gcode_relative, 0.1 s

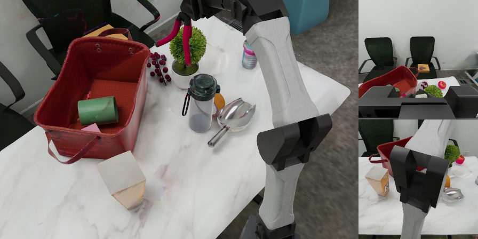R 373 -322 420, 87 -38 -32, -40 -92 1, 36. Camera 110 318 912, 24 -53 -81, -91 -42 0

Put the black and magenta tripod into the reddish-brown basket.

G91 G1 X9.0 Y3.4 Z-1.0 A-0.1 B-0.2 C0.5 S0.0
